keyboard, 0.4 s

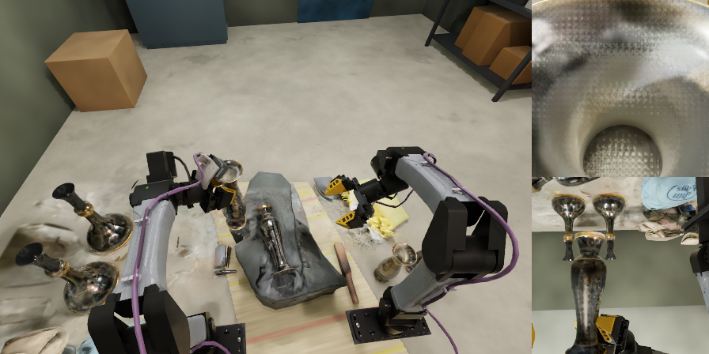R 180 594 376, -85 51 -12, 13 -1 -99, 91. L -121 534 408, 71 48 52, 60 -2 -80, 47. Camera 1118, -2 77 64, 100 3 0

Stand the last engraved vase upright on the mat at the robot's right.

R> a8 r1 s3 q2 L> d101 f13 s31 e15 j1 x45
